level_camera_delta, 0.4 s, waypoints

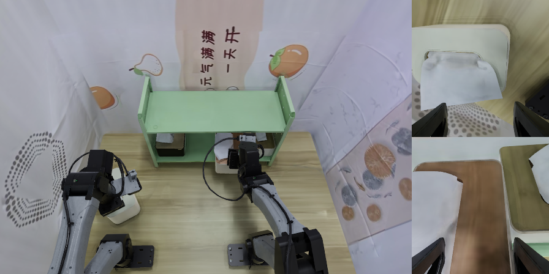R 141 793 482, -4 55 83, 100 5 1, 63. L -295 762 279, -13 97 22, 48 26 -84, 59. Camera 951, 1 82 57, 100 -1 0

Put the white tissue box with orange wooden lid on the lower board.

R508509485491502495501 L500500500500500500501
